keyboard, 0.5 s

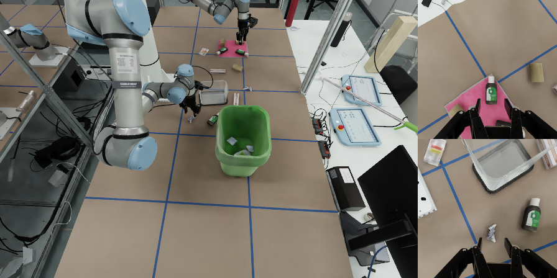R -116 959 846, 0 100 0, 89 0 -46, 59. L 245 916 1518, 9 99 -6, -57 0 -82, 61. Camera 1021, -1 82 57, 100 1 0

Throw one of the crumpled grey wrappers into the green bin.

R> f11 x1 L> x1
